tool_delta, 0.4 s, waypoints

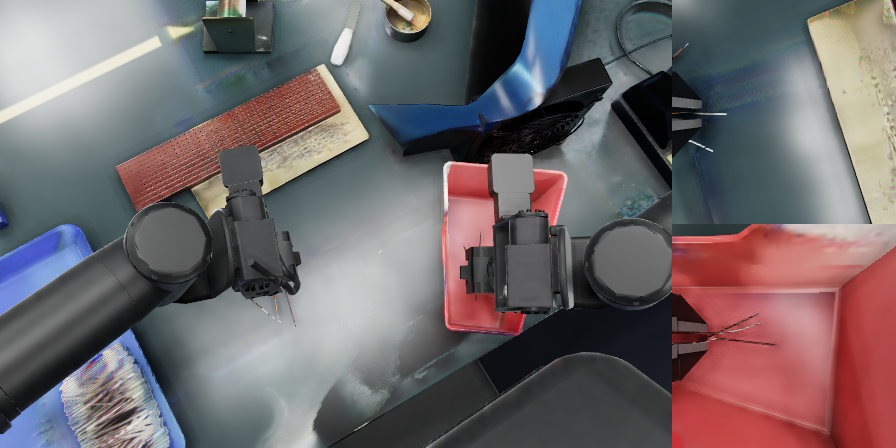R 195 806 148, 0 99 11, 100 0 -1, 8. L -89 821 152, 0 100 0, 98 0 20, 9. Camera 836, 0 96 27, 100 0 0

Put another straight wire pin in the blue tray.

R500500500500500500500 L498500502500500500491
